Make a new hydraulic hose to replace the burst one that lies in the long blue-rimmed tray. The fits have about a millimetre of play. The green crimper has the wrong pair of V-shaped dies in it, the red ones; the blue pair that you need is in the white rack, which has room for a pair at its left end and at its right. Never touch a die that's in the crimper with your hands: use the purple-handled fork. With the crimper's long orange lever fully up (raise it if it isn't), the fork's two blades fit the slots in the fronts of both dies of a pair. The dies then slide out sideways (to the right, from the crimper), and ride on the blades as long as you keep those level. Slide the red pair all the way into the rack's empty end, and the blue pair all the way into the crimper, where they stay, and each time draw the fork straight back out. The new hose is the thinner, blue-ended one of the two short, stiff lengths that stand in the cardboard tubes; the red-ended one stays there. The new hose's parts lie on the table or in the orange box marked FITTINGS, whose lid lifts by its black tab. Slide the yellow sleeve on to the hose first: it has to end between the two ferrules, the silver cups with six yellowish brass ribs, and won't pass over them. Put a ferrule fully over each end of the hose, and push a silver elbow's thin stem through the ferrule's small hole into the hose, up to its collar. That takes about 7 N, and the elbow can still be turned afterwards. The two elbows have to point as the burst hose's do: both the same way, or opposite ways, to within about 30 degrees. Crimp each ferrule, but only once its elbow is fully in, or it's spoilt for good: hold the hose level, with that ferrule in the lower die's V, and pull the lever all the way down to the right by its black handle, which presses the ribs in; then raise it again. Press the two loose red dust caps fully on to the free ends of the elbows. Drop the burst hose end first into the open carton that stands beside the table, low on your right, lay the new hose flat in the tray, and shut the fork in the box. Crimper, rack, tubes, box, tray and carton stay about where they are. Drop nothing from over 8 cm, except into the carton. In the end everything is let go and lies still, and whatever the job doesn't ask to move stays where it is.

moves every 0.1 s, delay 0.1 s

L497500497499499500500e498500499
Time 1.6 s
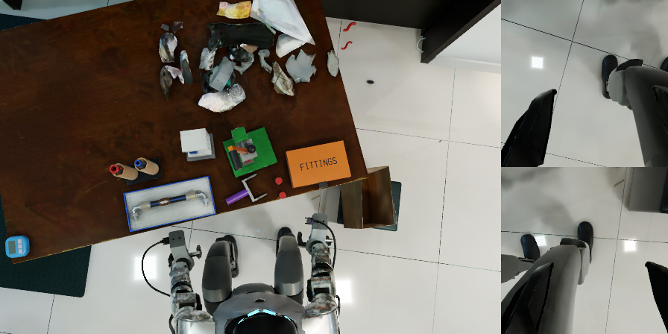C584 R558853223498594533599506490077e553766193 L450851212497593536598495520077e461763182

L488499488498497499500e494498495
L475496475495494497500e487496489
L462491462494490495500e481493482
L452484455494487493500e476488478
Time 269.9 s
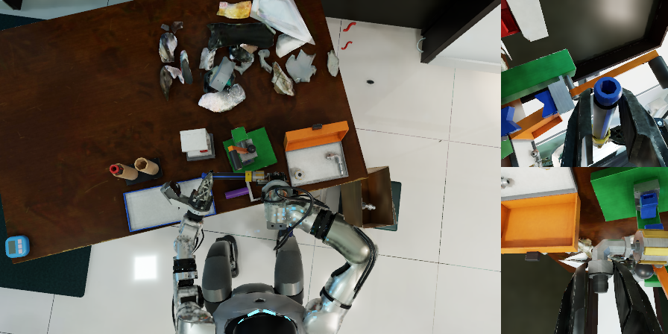C584 R522753269505587550400504502019e560704227 L479756271536459583497410457018e463763187

R485497501501497504490 L504499499
R488498501501497503490 L502500500
R488498501501497504490 L503499500
R488497501501497504490 L503499500
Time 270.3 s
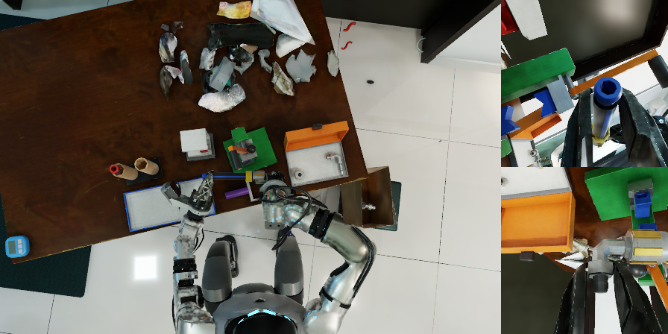C584 R521753269503587550400503501019e559704227 L480755270537458583496410457018e463763187

R487498500500497504490 L503499500
R486498500500496504490 L504500500
R486497500501496504490 L504500499
R486497500501496504490 L505499499
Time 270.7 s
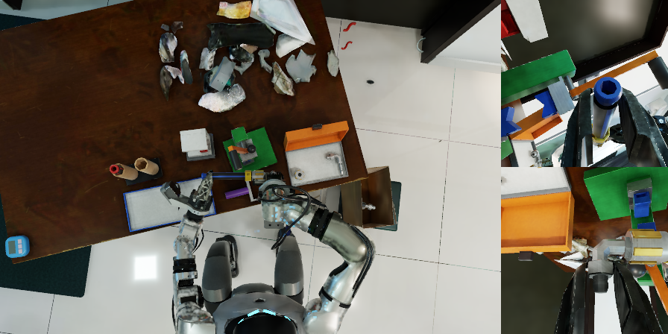C584 R520753270503587550400504500019e559705227 L479755271536458583497410457018e463763187

R487497500501497505490 L505499499
R487497499501497505490 L505499499
R487497499501496505490 L505499499
R487497499501496504490 L506499499
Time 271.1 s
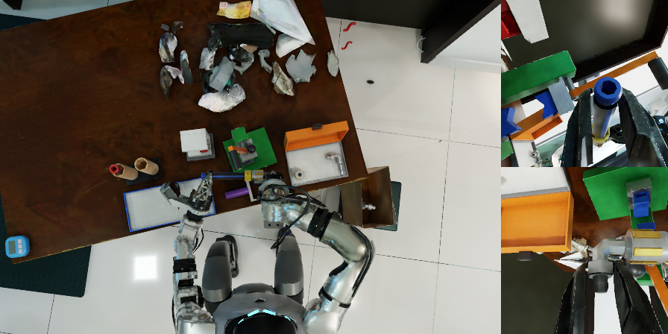C584 R520753270503587550400503500019e559705227 L479756271536458584497410457018e463763187

R487497499500496504490 L506499499
R488498499500497504490 L506499499
R488497499500496504490 L506499499
R488497499501497504490 L506499499
R487497499501497504490 L505499499
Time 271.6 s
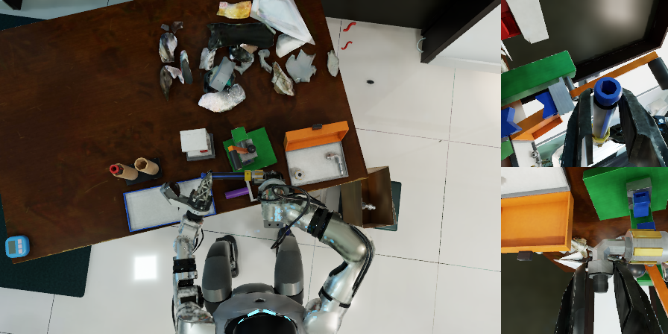C584 R520753270503587550400504500019e559705228 L479756271536459584497410457018e463763187

R488497499501497504490 L505499499
R488497499501496504490 L505499499
R487497499501496505490 L505499499
R487497499501496505490 L504499499
R487497499501496505490 L504499499
R487497499501497505490 L504499499
R487497499500497505490 L505499499
R487497499500497504490 L505499499
R487497499501496504490 L504499499
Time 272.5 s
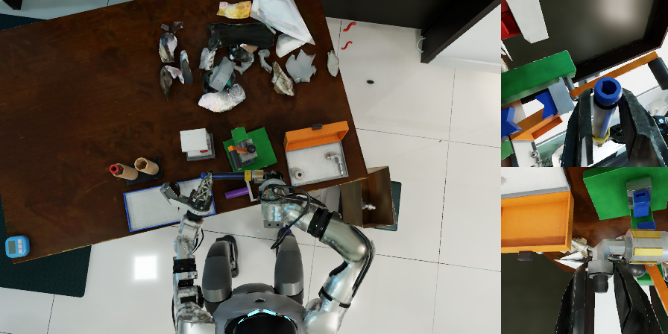C584 R520753270503587550400504500019e559705227 L479755271536459584497410457018e463763187

R494498498501499503490e501500499 L504499499
R506499494501503501490e507499497 L504499499
R511499492500505499490e509499496 L504499499
R507500494500503499490e505499497 L502499500
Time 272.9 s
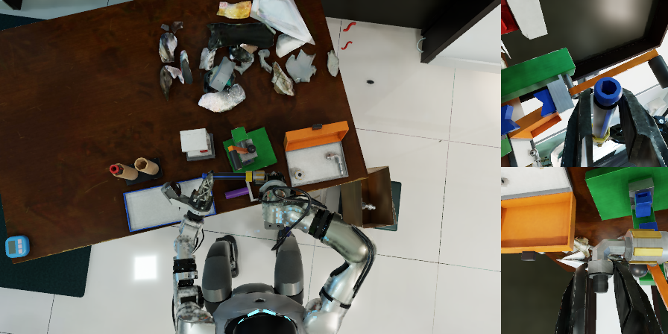C584 R522753268505587550400504503019e560704227 L481756270538459583495410457018e463763187

R502500498 L498499501
L496498501
L496499501
L496499501
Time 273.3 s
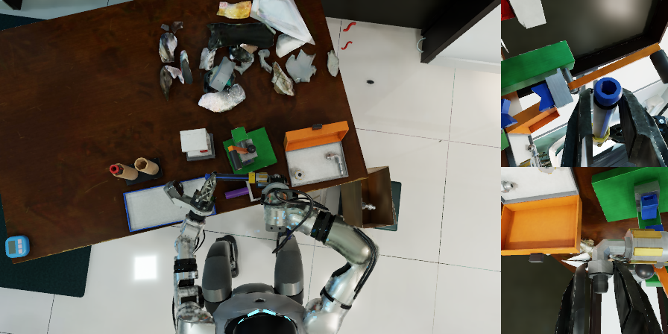C584 R523753268506587550400504504019e561704226 L482756270539459582495410457017e463763188

L496499501
L496499501
L496499501
L496499501
L496499501
L496499501
L497499501
L498500501
L498500501
L498500501
L498500501
L498500501
L498500501
L498500501
hold
L499500501500499500528
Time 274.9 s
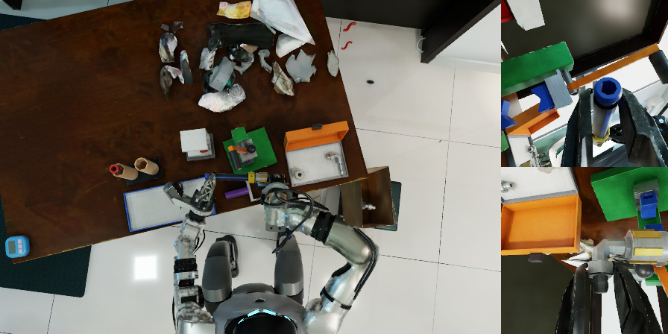C584 R523753268506586550400504504019e561704226 L482755270539458582495410457017e463763188

L499500501500499500528
L499501501499499500521
L498502500
L498502500
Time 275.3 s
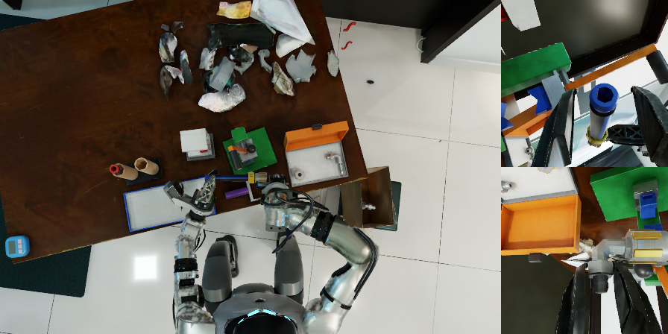C584 R522753268505586550400504504019e561704226 L482755270539457582494411456043e464763188

L498503500
L497504500
L497504500
L497504500
L498504500
L498504500
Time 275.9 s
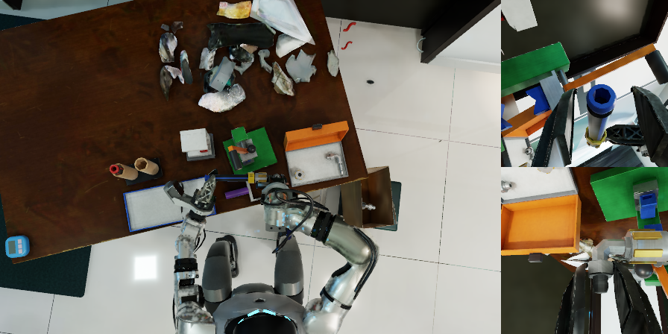C584 R522753268505586550400504504019e561704226 L482754270539457582495410456043e464763188

L498503500
L498503500
L498503500
L498502500
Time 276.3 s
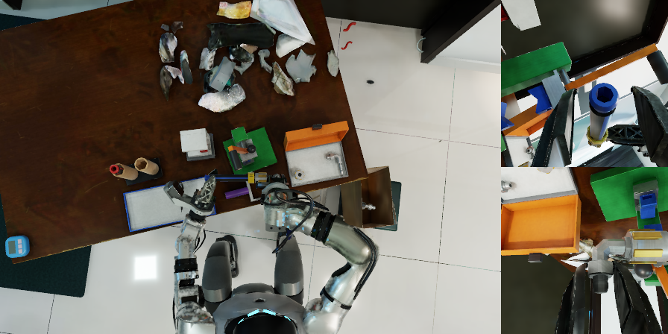C584 R522753268505586550400504504019e561704226 L482755270538458582495410457043e464763188

hold
hold
hold
R494503500500501506490 L499496502499499505500
R489507501500502512490 L499492504497498510500
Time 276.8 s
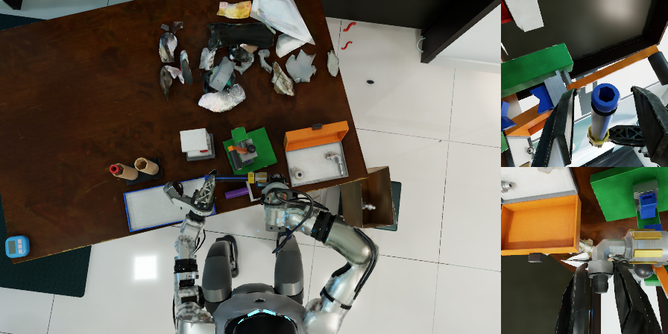C584 R522753268505587550400503504019e561704226 L481755270538459583496410457043e463763187

R488507501501503514490 L499490504497498511500
R487506502501503515490 L500490504497497512500
R486505504502503515490 L500492504497496514500
R487504504502503514490 L500493503498496513500
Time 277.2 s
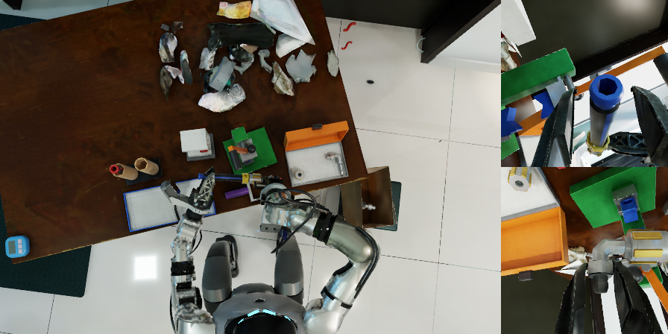C584 R518757267493587548401488508019e563707227 L481752272540467585508408461043e462763186

R487504504503503514490 L501494504498496513500
R487504504503503515490 L501495504498496513500
R487504504502503514490 L501496504499496513500
R488502504502502514490 L502497503499496512500
